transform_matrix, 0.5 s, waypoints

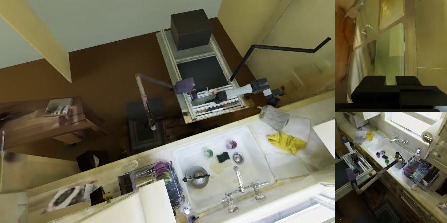R 210 553 -106, 63 48 -61, 69 2 72, 0. Camera 452 -618 1313, -36 12 -93, 31 95 0
matrix: -0.360 0.689 0.629 0.210 0.878 0.023 0.477 0.553 0.314 0.725 -0.613 -0.106; gripper: 0.000

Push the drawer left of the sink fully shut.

matrix: -0.329 0.654 0.681 0.238 0.910 0.026 0.414 0.535 0.253 0.756 -0.604 -0.116
